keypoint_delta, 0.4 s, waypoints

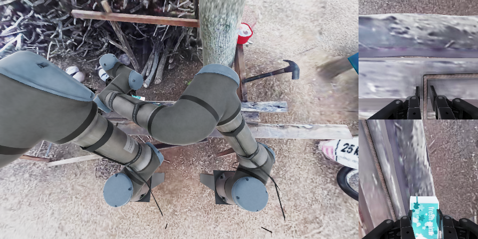R -312 712 439, 1 100 0, 22 -1 97, 40. L -543 742 343, 0 100 0, 100 0 -1, 21. Camera 754, -1 93 38, 100 2 0

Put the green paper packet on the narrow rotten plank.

R657492550510500538490501461 L500500500504500500495500500
